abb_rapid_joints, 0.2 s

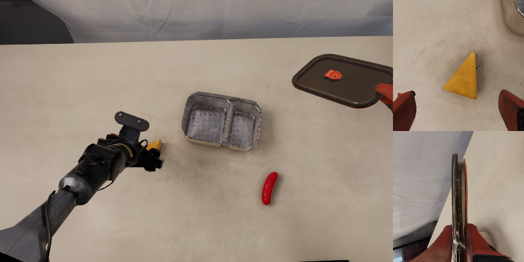R joints -37 101 -70 66 63 -18, 402 -413 245, 74 44 -50, -39 -33 -86, 14. L joints -22 94 -49 -1 24 0, 335 159 95, 41 -15 -90, -37 -93 -1, 80. Camera 62 22 865, 38 -1 -92, -3 -100 0
T_ROB_R: MoveAbsJ [-37.1,100.8,-70.5,65.9,63.4,-18.0], vmax, fine, tool0;
T_ROB_R: g_MoveTo 13.9;
T_ROB_L: MoveAbsJ [-22.5,94.3,-48.9,-0.5,24.2,0.1], vmax, fine, tool0;
T_ROB_L: g_MoveTo 79.5;

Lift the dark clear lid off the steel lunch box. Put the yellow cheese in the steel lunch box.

T_ROB_R: MoveAbsJ [-37.1,101.8,-71.6,66.1,62.8,-17.9], vmax, fine, tool0;
T_ROB_R: g_MoveTo 7.5;
T_ROB_L: g_MoveTo 79.7;
